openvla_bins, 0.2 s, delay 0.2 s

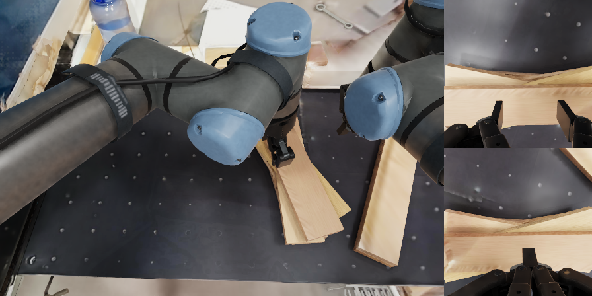R 265 -40 617, -10 52 85, 28 84 -47, 0. L 105 2 600, 12 46 88, -27 -84 47, 57. Camera 752, -2 -49 -87

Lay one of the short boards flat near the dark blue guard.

125 137 143 128 128 128 0 131 136 145 128 128 128 168
